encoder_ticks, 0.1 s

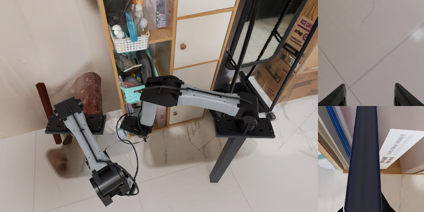R joints 78 178 94 16 41 49, 198 108 212, 69 15 -70, 31 -95 10, 12. L joints -144 198 50 86 -22 -26, -129 135 159, -13 -57 -81, -93 35 -9, 50. Camera -440 -9 1206, 61 1 -80, 2 -100 0
2938,4069,3120,2229,2509,2610,12,415,4296,2622,3023,1797,1757,50

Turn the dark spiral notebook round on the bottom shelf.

2921,4140,3194,2279,2549,2550,0,415,4296,2622,3023,1797,1757,51
